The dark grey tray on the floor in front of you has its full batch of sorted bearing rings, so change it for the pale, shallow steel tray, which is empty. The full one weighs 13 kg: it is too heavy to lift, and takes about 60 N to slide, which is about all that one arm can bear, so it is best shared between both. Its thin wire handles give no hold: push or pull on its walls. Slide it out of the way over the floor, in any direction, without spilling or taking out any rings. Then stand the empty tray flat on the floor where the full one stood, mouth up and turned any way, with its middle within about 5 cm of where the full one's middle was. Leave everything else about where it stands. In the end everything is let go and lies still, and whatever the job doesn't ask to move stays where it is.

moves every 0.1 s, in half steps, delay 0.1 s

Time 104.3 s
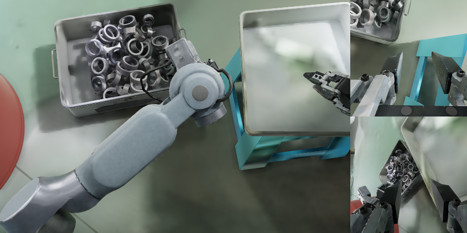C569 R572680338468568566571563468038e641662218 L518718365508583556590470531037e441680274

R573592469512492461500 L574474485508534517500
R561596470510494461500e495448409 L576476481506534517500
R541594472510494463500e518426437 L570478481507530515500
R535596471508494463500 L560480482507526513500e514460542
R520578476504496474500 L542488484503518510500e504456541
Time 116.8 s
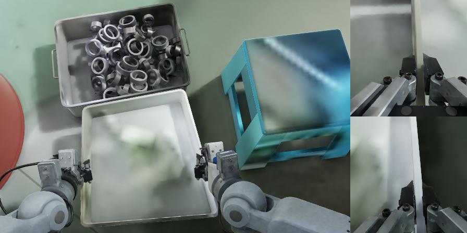C569 R515776330475577558596514522006e612691247 L437776325509580560599485504007e387652233

R492578499 L489572509
R492568497 L489562507
R492550499 L489544509
R492538497 L491534505
R492534495 L492528503
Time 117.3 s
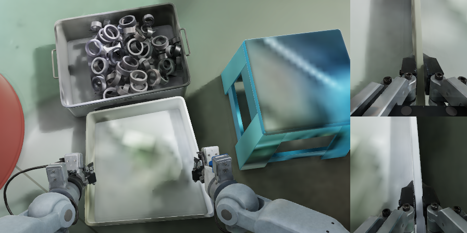C569 R515791331475578558597515522006e606694247 L437791327510580559599485505007e393662235

R492532495 L492528503
R493524489 L492520497
R493514485 L493516489
R500500500500500500494 L500500500500500500494
L500500500
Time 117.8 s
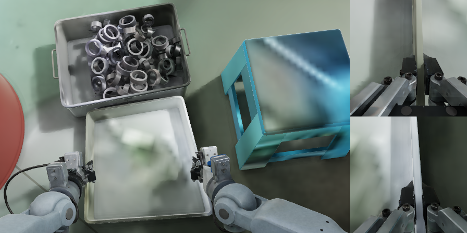C569 R514793333475577559596515522006e604695248 L436792330509579561599485505007e394664236

L500504496
R498502498 L498504496
R498502496 L498502496
R498502496 L498502496
R497506494 L499506492
R497508490 L499508488
R497510488 L497510488
R497512486 L497512486
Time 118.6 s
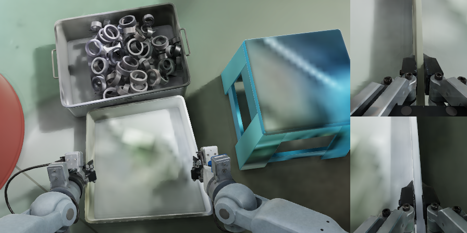C569 R514793333475577559596515522007e604695248 L436792330509578561599485505007e394664236

R497512486 L497512486
R497512486 L497512486
R497512486 L497512486
R497512486 L497512486
R497512486 L497512486
R497512486 L497512486
R497512486 L497512486
R497512486 L497512486
R497512486 L497512486
R497512486 L497512486
R497512486 L497512486
R497512486 L497512486
R497512486 L497512486
R497512486498500500514 L497512486496500500509
R497512486 L497512486
R498514482 L497512486
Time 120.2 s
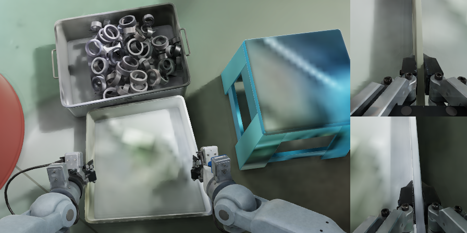C569 R514793333475576561597515521016e604695247 L436792330509578562599485505007e395664236

R498510484496498500492 L497512486
R497508488496498500489 L497512486
R497504492498498500493 L497510486
R498502496 L497510486
L497512486
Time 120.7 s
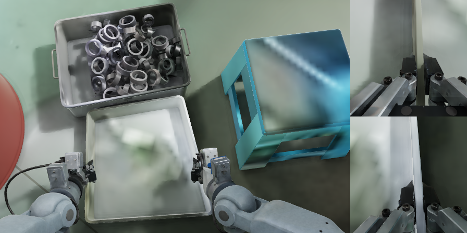C569 R514794332475577559597515521007e604695247 L436792330509578562599485504007e395664236

L497510486
L497510486
R498500498500500500511 L497510486498500500514
R498500498500500500511 L497508488498500500511
R500500500500500500508 L499504494498500500506
L504496504
